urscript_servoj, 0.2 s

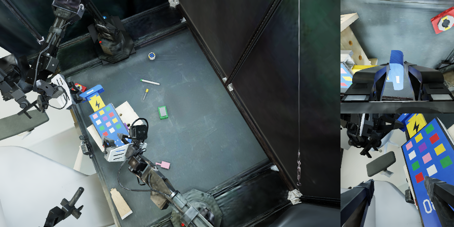R joints 20 -21 40 -16 2 67, -158 -63 261, -33 87 -38, 70 -5 -72, 59. L joints -47 13 0 14 92 36, -221 185 159, 35 -2 -94, -6 100 -5, 24. Camera -40 -298 1037, 13 27 -95, 90 -44 0
servoj([0.3518, -0.3720, 0.7027, -0.2837, 0.0389, 1.1710]) # right
rq_move(1) # right
servoj([-0.8283, 0.2187, -0.0078, 0.2439, 1.6076, 0.6318]) # left
rq_move(151) # left

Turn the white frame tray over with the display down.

servoj([0.3453, -0.4304, 0.8292, -0.1674, -0.0671, 1.2245]) # right
rq_move(0) # right
rq_move(255) # left
